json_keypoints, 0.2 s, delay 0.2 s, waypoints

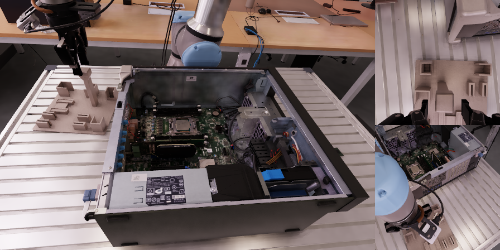R 186 -331 130, 0 0 -100, 100 -10 0, 53. Camera 756 -92 474, -68 11 -72, 9 99 7
{"arm": {"points": [185.5, -331.1, 249.9, 149.2, -327.4, 129.9, 222.1, -334.7, 130.0]}}

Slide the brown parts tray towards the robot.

{"arm": {"points": [186.4, -330.5, 285.9, 145.5, -326.6, 166.2, 225.8, -335.5, 165.7]}}
